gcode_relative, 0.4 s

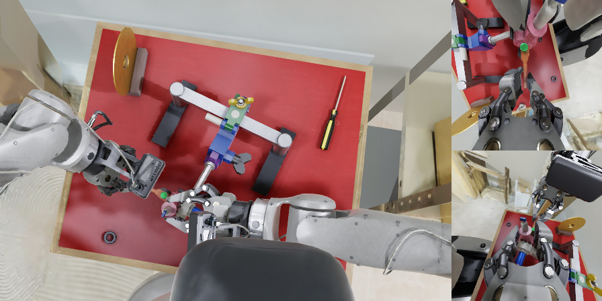R 239 130 218, 1 97 -25, 97 5 24, 31. L 279 199 173, -17 -55 -82, -94 34 -3, 7. Camera 179 26 1255, 16 2 -99, 13 -99 0

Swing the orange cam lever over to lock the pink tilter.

T1 G91 G1 X8.8 Y-3.1 Z1.5 A-0.4 B7.9 C-2.6 S30.6
T2 G91 G1 X0.0 Y0.0 Z0.0 A0.0 B0.0 C0.0 S0.0
